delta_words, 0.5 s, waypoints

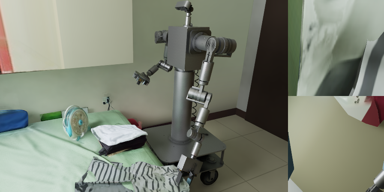R -27 490 1703, -3 -5 -100, 83 55 -6, 55. L 237 920 1023, -39 84 -38, -77 -52 -37, 82. Camera 923, 0 34 94, 100 0 0

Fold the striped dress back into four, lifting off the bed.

R right 0 open 1 L left 10 down 3 near 4 tipaway 0 open 1
